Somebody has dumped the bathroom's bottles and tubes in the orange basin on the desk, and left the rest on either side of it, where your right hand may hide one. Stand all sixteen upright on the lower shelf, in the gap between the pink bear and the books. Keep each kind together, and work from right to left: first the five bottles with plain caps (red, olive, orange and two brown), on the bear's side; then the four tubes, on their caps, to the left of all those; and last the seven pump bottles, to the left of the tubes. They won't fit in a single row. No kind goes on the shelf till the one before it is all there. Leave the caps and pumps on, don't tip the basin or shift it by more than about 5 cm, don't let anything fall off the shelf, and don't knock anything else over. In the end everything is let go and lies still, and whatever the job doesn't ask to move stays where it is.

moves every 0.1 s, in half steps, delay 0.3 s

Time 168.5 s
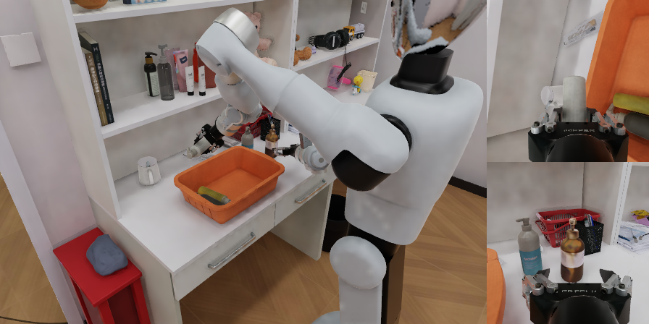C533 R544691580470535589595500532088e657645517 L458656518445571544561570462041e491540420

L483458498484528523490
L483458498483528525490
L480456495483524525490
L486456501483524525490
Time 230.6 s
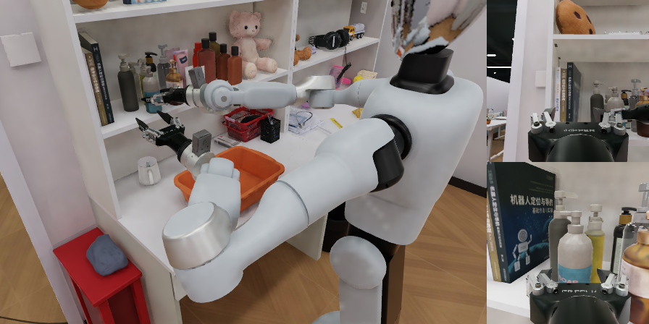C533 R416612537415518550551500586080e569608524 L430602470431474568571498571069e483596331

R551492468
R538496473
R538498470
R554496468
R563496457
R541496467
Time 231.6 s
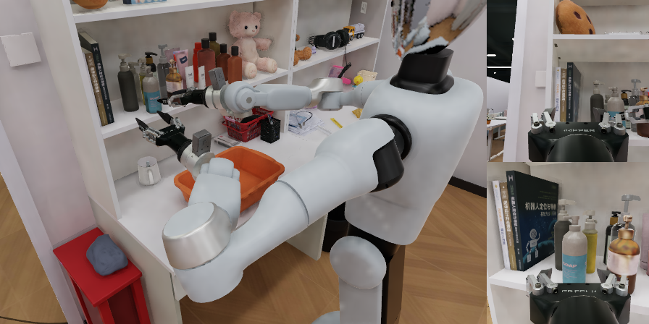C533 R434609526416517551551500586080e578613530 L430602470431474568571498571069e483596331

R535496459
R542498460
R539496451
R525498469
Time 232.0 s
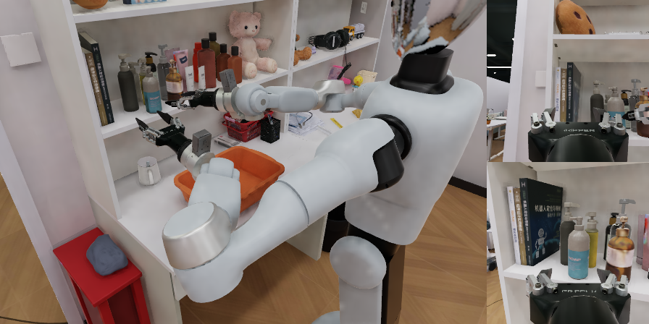C533 R442608518416517551552500586080e580615530 L430602470431474568571498571069e483596331

R520500475
R520502478
R519502476
R516502479
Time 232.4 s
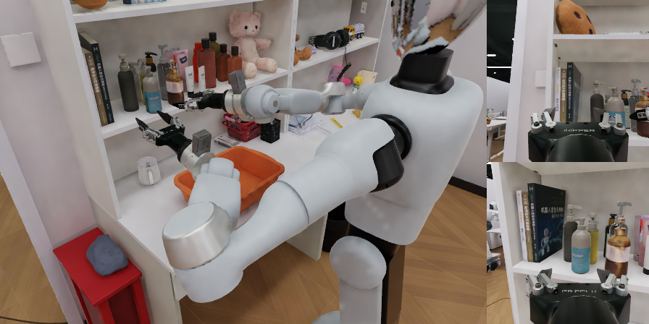C533 R448607511415517550551501586080e581617530 L430602470431474568571498571069e483596331

R509502484
R508502485
R509502487
R511502485
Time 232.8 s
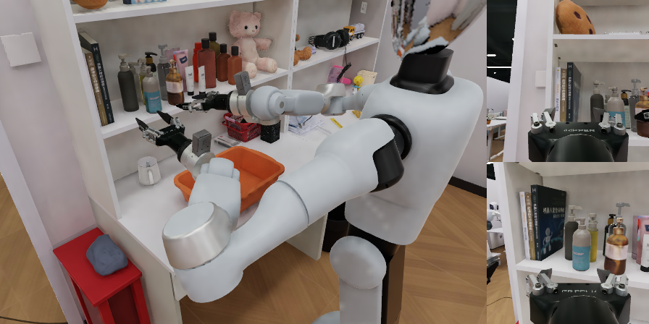C533 R451607508415517550551501586080e581617530 L430602470431474568571498571069e483596331

R511502485
R509502487
R504504490
R501504496
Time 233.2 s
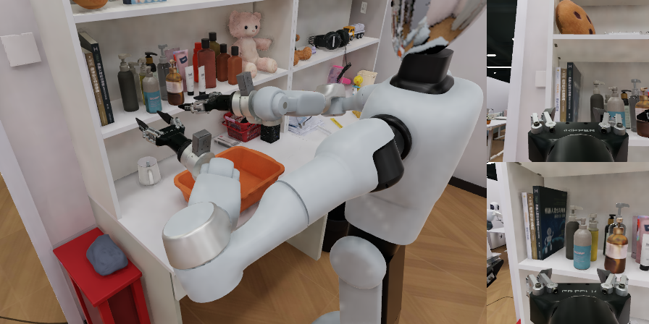C533 R453606506415517550551501586080e581618529 L430602470431474568571498571069e483596331

R500504497
hold
hold
hold
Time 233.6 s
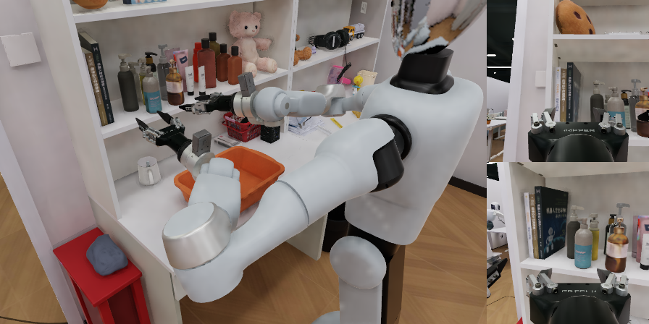C533 R453606505415517550551501586080e580618529 L430602470431474568571498571069e483596331

hold
hold
hold
hold
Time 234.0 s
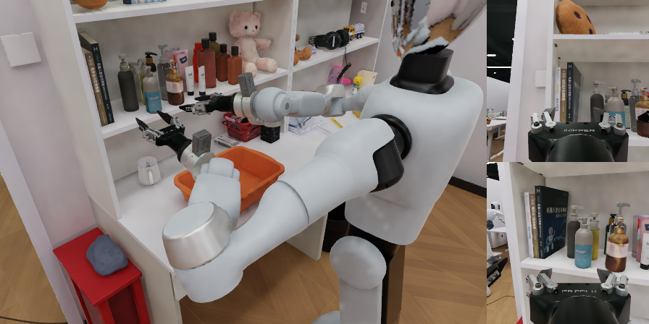C533 R453607504415517550551500586080e580618529 L430602470431474568571498571069e483596331

hold
hold
hold
hold
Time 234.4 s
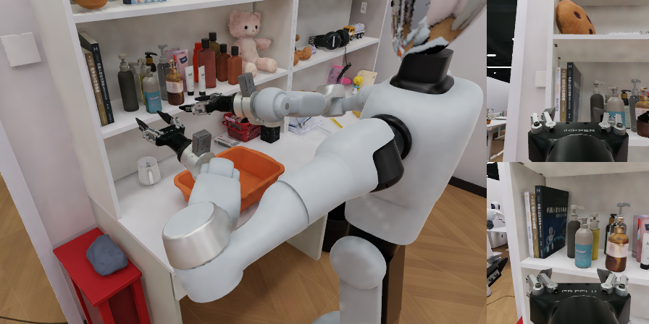C533 R453607504415517550551500586080e580618529 L430602470431474568571498571069e483596331

hold
hold
hold
hold
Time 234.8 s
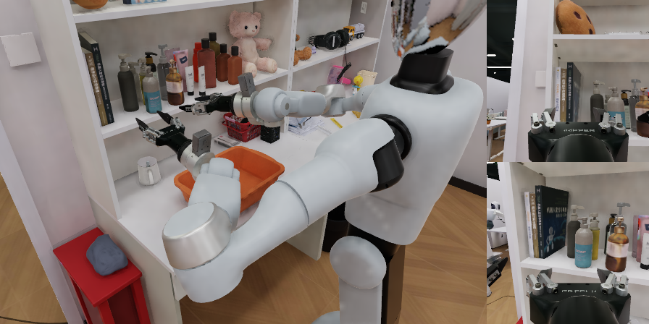C533 R453607504415517550551500586080e580618529 L430602470431474568571498571069e483596331

done
